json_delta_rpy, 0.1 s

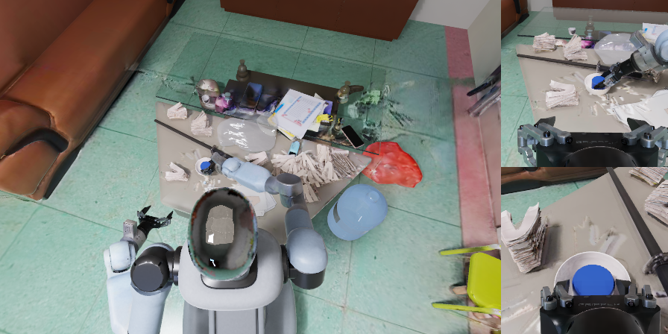R 620 191 38, 42 56 -71, 81 -59 1, 69. L 294 329 255, 78 -22 -58, -26 -97 2, 103. Camera -117 -46 1388, 48 -1 -88, -2 -100 1

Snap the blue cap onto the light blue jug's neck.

{"right": {"position": {"x": -0.7, "y": 0.1, "z": -0.4}}}
